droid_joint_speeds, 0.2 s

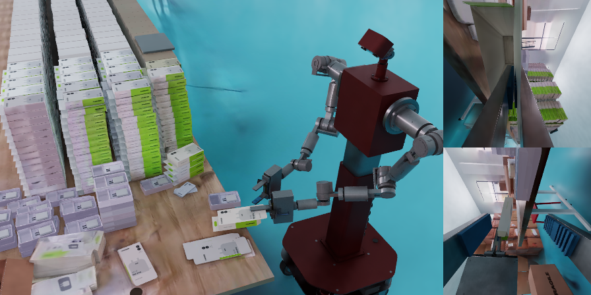R joints 105 -106 59 37 18 30 -111, 469 -79 29, 90 44 -5, -4 -3 -100, 74. L joints -88 -115 117 -66 -41 -20 -27, 547 66 88, 96 -27 -7, 6 -3 100, 2. Torso joints 132. Base. Head 0 54. Camera 1154 1298 1339, -29 -77 -56, -94 35 0

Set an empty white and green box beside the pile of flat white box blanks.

[0.15, -0.07, 0.01, -0.30, 0.06, 0.20, -0.02, 0.00, -0.29, 0.00, 0.35, 0.67, -0.27, -0.74, -0.09, 0.98, 0.000, 0.000, 0.000, 0.00, 0.00, 0.00]
